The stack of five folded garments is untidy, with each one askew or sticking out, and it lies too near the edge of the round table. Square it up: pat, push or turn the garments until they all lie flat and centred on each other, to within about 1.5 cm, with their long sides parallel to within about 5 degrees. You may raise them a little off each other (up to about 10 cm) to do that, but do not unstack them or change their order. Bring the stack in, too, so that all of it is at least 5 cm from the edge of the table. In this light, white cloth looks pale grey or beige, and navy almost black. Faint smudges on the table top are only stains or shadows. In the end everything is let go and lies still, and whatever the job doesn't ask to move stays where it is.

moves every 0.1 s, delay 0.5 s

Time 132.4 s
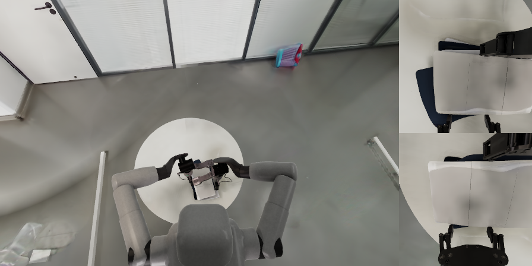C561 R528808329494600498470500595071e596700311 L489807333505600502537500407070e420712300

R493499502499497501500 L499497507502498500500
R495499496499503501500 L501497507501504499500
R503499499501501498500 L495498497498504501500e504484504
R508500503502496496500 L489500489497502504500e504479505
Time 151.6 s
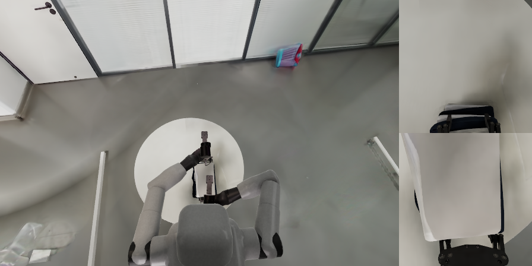C561 R519819304502597523600500493071e588727309 L512811363500599512600500505070e456733301

R501499506
R501499506
R501499506
R501499506
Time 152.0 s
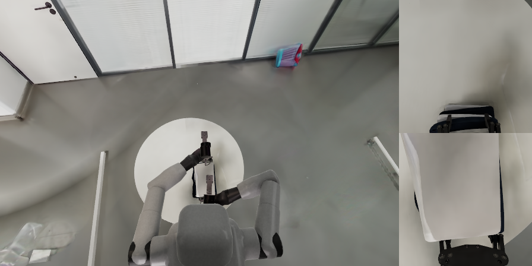C561 R519819304502597523600500493071e588727309 L512811363500599512600500505070e456733301

R501499506
R501499506
R501499506
R500498494 L500499507
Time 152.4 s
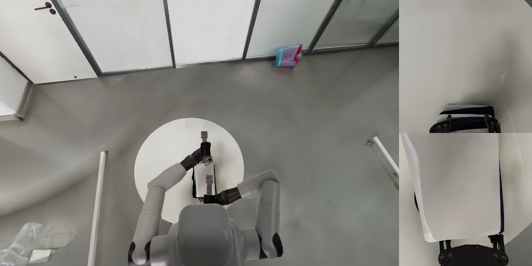C561 R519819304502597523600500493071e588727309 L512811363500599512600500505070e456733301

R499497481 L500497514501501500500
R507481478499496500500 L491480515504502500500
R515465481496491501500 L481464513506503501500
R525465497498492500500 L473466509507504500500
R528472504499492500500e535466491 L472475504507504499500
R529476505499492500500e537466486 L469480501506504499500
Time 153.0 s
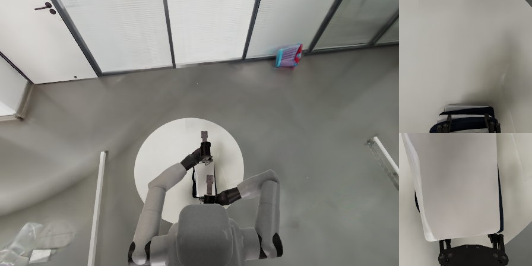C561 R519818304502597525600500491071e589726309 L513812364500599512600500505070e455732301

R520484504499496500500 L481487501503502499500
R521489507499496500500 L479490501503503500500
R526490510498492500500 L474490499504505500500e466490495
R534488514499492500500 L467490499505505499500e459487493
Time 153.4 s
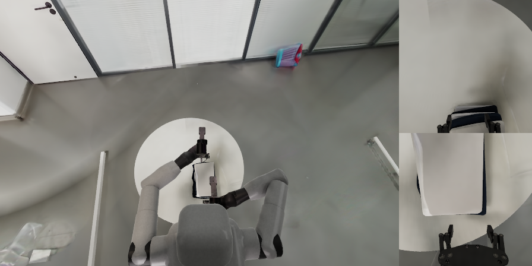C561 R526808299500598522600500501071e597719308 L505801367500598519600500499070e447730302

R525490510499495500500 L474492500504503500500
R523492511499495499500 L476494499504503500500
R522494512499493500500 L478494498505504500500
R523495514499495500500 L476496499504502500500
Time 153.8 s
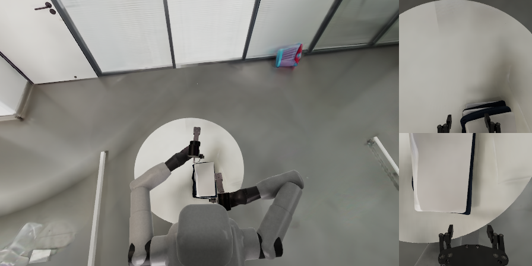C561 R535802302498598520599500511071e609709302 L496797366502597523600500493070e434729300

R519496511499497499500 L482497498503502499500e480490493
R515497509500497499500 L485497499e483488495
R509499505 L489496502
R507499504499498500500 L492496502502500500500
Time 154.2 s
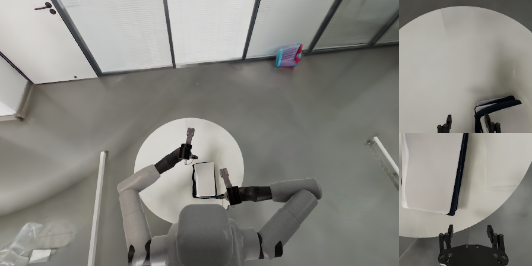C561 R544798306496598518598500520071e620703294 L488794364504596528599500488070e423726297

R507499503 L493497501
R508499504500498500500 L491498501502501500500
R507500503 L492498501
R507500503500498500500 L492498500
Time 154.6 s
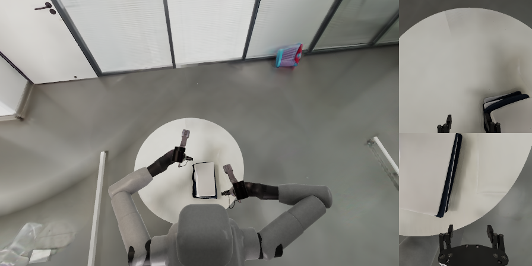C561 R552797312495598518596500527071e626700286 L480794362505595531599500484070e414723293

R507500503 L493498501e493492498
R505500502499499500500 L494498501501500500500e494492499
R502500501 L496497503
L498498503
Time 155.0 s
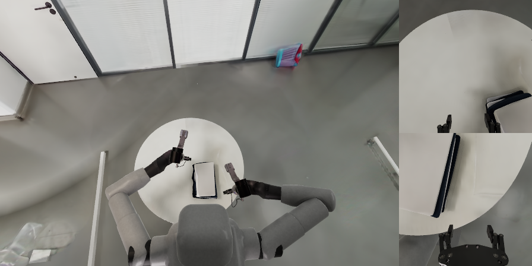C561 R554796314495598517595500530071e627699283 L477793362506594533599500483070e412722292

L499498503
L499498503
L499498503
L499498503
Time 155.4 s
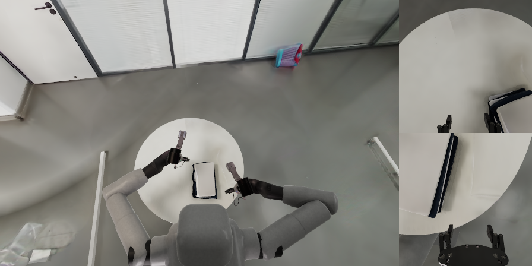C561 R556796315494598517595500532071e629699281 L475793361506594532598500482070e410721291

L499498502
L500498502
L500499501
hold
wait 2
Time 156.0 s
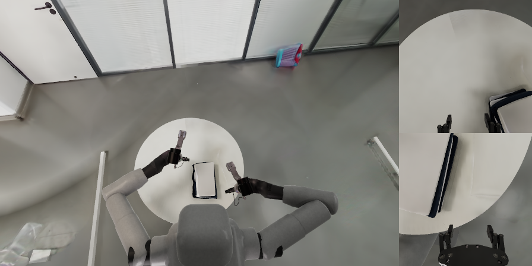C561 R556796315494598517595500532071e629699281 L475793362506594533598500482070e410721291

hold
hold
hold
hold
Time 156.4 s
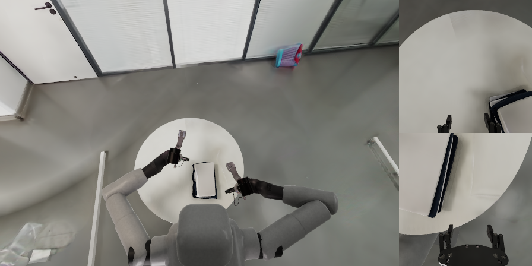C561 R556796315494598516595500532071e629699281 L475792362506594533598500483070e409720291

hold
hold
hold
hold
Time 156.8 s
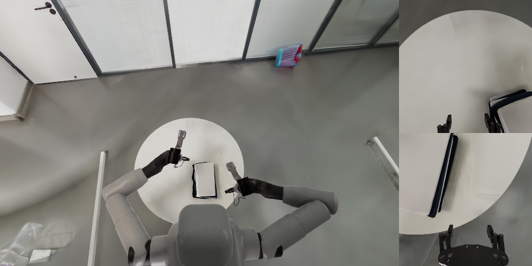C561 R556796315494598516595500532071e629699281 L475792362506594533598500483070e409720291

hold
hold
hold
hold
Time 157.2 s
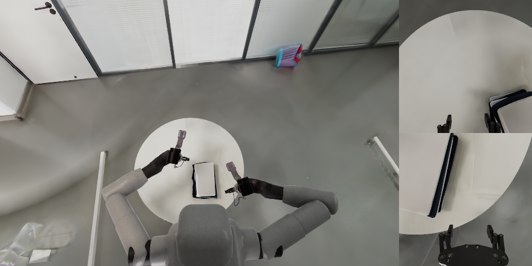C561 R556796315494598516595500532071e629699281 L475792362506594533598500483070e409720291

done
